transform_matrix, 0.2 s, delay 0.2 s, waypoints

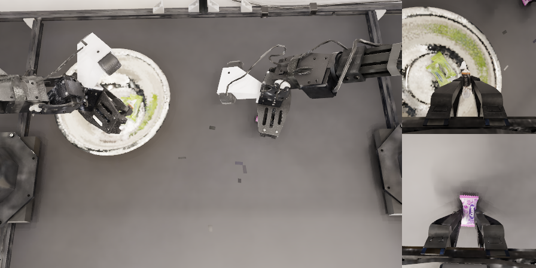R 135 -145 12, 0 -1 -100, 97 -23 0, 17. L 127 168 104, 23 -50 -84, -71 -67 21, 11. Camera -167 4 787, 33 1 -95, -2 -100 -2
right matrix: 0.234 0.972 -0.003 0.135 0.972 -0.234 -0.014 -0.145 -0.015 0.001 -1.000 0.012; gripper: 0.017
left matrix: 0.665 -0.711 0.228 0.127 -0.547 -0.671 -0.500 0.168 0.509 0.208 -0.836 0.104; gripper: 0.011

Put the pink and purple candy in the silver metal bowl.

right matrix: 0.234 0.972 0.007 0.135 0.972 -0.234 -0.014 -0.145 -0.012 0.010 -1.000 0.012; gripper: 0.011
left matrix: 0.722 -0.647 0.248 0.157 -0.504 -0.736 -0.452 0.172 0.474 0.201 -0.857 0.045; gripper: 0.007
